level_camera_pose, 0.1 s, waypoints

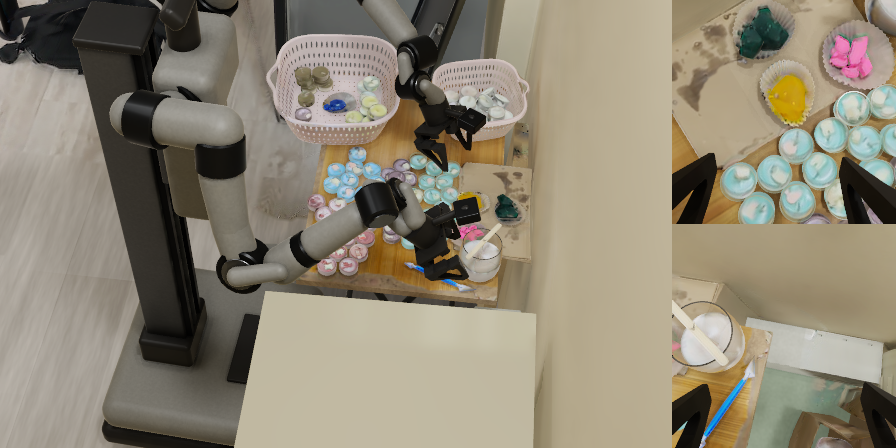R 222 1598 1201, 67 74 5, 8 -1 -100, 89. L 243 1670 1509, 39 86 -34, -66 1 -75, 74. Base. Camera 1782, 0 78 62, 100 0 0
R556900550567574505508499400089 L561918627539586466434501425074 B500500500

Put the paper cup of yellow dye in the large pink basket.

R556899550567574506508500400089 L562924627540586469438500422068
